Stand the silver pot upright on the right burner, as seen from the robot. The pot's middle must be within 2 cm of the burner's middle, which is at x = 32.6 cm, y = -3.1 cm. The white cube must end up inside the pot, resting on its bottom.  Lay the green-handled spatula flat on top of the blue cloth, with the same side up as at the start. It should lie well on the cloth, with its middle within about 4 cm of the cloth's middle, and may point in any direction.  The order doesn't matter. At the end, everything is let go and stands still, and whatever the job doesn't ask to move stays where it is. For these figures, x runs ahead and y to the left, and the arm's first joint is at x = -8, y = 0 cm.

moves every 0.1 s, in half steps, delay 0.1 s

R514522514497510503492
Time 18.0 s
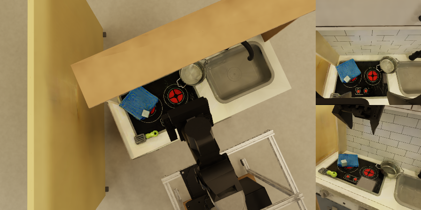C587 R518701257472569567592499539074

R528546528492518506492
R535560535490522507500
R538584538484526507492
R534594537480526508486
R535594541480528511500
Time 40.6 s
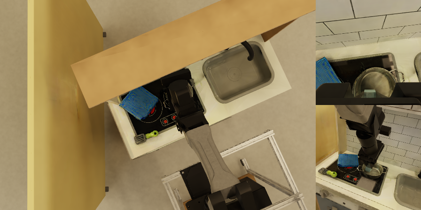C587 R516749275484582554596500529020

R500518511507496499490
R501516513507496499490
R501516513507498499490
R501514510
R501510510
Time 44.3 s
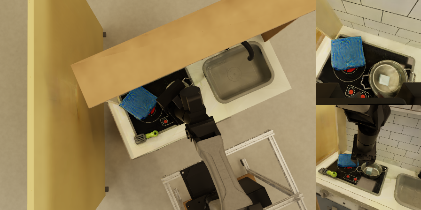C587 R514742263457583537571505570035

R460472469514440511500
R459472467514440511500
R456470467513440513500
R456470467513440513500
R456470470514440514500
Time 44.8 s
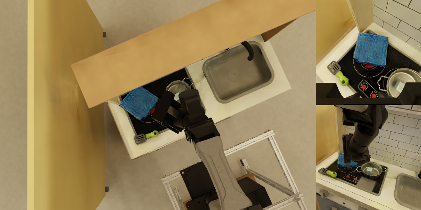C587 R509742255444580519543508590039

R456468476516440513505
R456468479516440513505
R456472479514440514505
R458478475513440513500
R459482473513440513500
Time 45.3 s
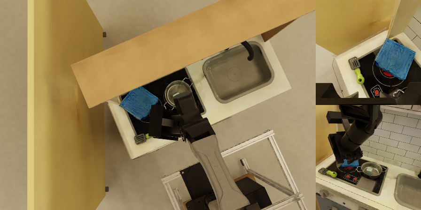C587 R503740246436577496505509599045

R459484473513442513500
R460494480513450513500
R466504489511460511500
R469508497511468511500
R472506506511476511500
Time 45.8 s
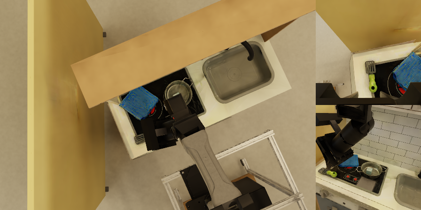C587 R499742237438575476474510596045

R473502510514480511500
R475496514514486511500
R476498516513492510500
R477504517511496508500
R477510517510496507500
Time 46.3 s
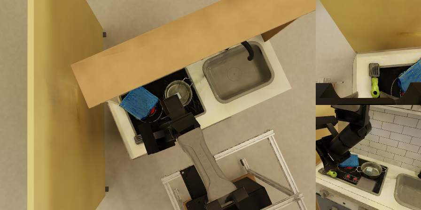C587 R498744236439574471465508593045

R477514517510498507500
R479508518511498508500
R480500520511498508500
R480496523511498508500
R480494523511500508500
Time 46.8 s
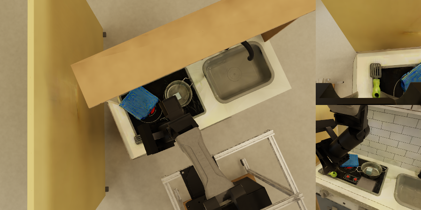C587 R497746235440574470464509593045

R480494523511500508500
R480492523511500508500
R483492520510500507500
R489494514506500506500
R493494510
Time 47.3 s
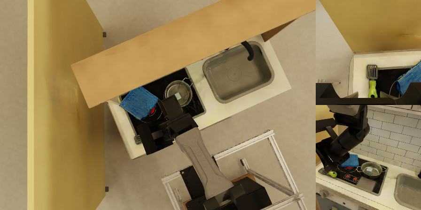C587 R495746237438573472464505593045

R496494507
R499496504
R499496504
R500496503
hold
hold
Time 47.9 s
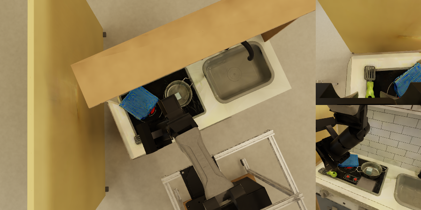C587 R495746238437573473464503593045

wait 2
R500496497500514500500
R499490493500528500500
R496494490501532499500
R494498489504530499500
R493504499504522499500
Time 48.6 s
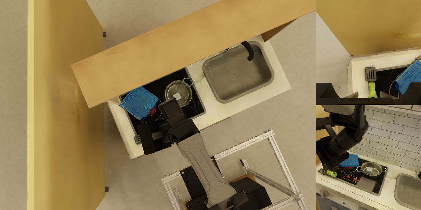C587 R494745236434572479474505596045

R499508504506516497500
R503506508506510497500
R506502506506506497500
R507502501506504497500
R507502499504502496500
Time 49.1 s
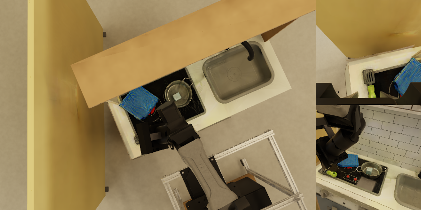C587 R493745236432572484481504598045

R507502499
R503502500
hold
hold
hold
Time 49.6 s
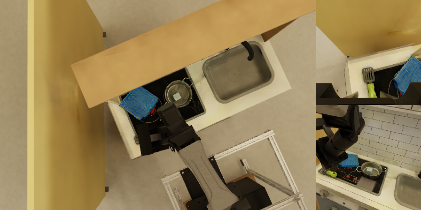C587 R494746236434573486482503598045

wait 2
R496514501
R492530503
R487540504
R486548506
R489546506
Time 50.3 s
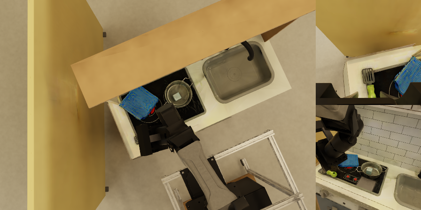C587 R493748236433573486481502598045

R490540507
R492530506
R492526506
R496522504
R499522501
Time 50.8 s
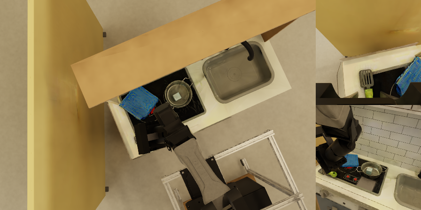C587 R491753237433573487481501598045

R501520499
R503518497
R503516497
R503516497
R503514497
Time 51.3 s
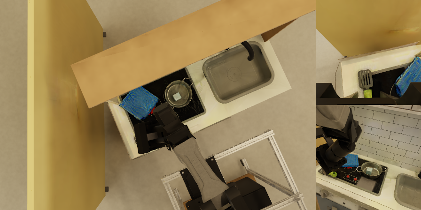C587 R490754237433573487482501598045

R501508499
hold
hold
R500500500501500501460
R500500500501500501460
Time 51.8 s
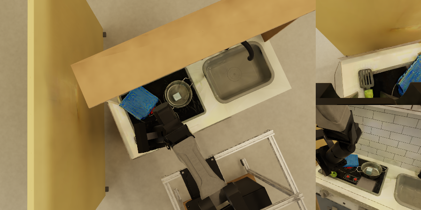C587 R491755237434573486482503598039

R500500500500500500468
R500498500500500500486
R499498501500500500486
R499498501500500500486
R499470501
R499442501
